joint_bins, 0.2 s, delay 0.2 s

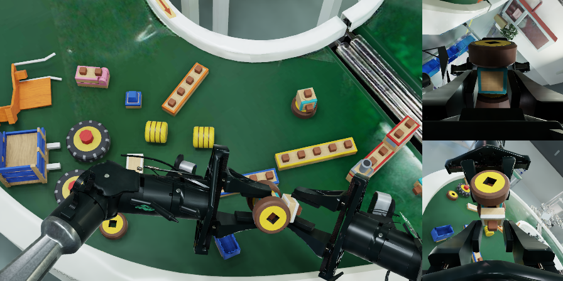R joints 9 86 -49 95 61 21, 302 -42 224, 31 93 -20, 75 -10 66, 30. L joints -19 88 -60 -86 58 -29, 286 -2 244, 18 -95 -24, 72 -4 69, 31. Camera 10 22 1019, 42 9 -90, 20 -98 0

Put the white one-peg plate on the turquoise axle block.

136 128 121 115 126 141 0 124 127 129 126 126 126 0
